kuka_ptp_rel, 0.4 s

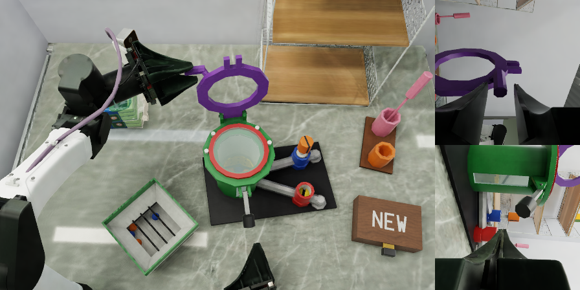R joints 99 106 18 65 78 -70, 134 -52 95, 94 34 -7, 6 5 100, 0. L joints -9 98 65 37 54 -102, 413 89 319, 47 -88 4, 11 11 99, 32. Camera 6 -4 869, 43 5 -90, 5 -100 -3

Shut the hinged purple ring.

L: PTP_REL {A1 -0.67, A2 0.78, A3 0.75, A4 0.26, A5 -0.25, A6 -0.21}
L: GRIP(31.6)
